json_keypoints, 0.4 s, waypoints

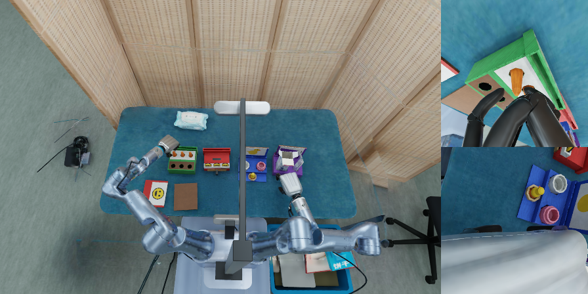R 303 -246 170, 23 44 -87, 89 27 38, 31, tips -8 96 115, -25 121 141, -25 80 84, -39 82 69, -57 80 62. L 495 309 94, -20 -31 -93, 86 -51 -2, 27, tips 26 93 114, 56 115 140, 46 80 85, 53 84 62, 67 80 48. Camera -134 30 1366, 47 1 -88, 3 -100 0
{"right": {"points": [274.8, -299.0, 274.6, 280.0, -253.3, 160.8, 325.5, -239.2, 180.2], "thumb": [-8.0, 96.4, 115.4], "index": [-24.9, 121.0, 141.3], "middle": [-24.6, 80.2, 83.5], "ring": [-39.3, 82.2, 69.3], "little": [-56.7, 79.8, 61.6]}, "left": {"points": [518.8, 346.1, 205.7, 515.1, 296.8, 93.9, 474.3, 320.9, 94.6], "thumb": [26.2, 93.3, 114.2], "index": [55.8, 115.5, 139.5], "middle": [46.2, 79.8, 84.6], "ring": [53.2, 84.4, 62.1], "little": [66.8, 80.3, 48.2]}}

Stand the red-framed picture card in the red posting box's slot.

{"right": {"points": [274.7, -298.9, 274.6, 277.3, -254.0, 159.7, 328.2, -238.3, 181.3], "thumb": [-7.8, 96.8, 114.7], "ring": [-39.2, 82.2, 69.3]}, "left": {"points": [495.8, 372.7, 236.4, 497.7, 323.5, 123.7, 450.7, 348.7, 124.5], "thumb": [26.1, 93.5, 113.9], "index": [55.8, 115.0, 139.4]}}
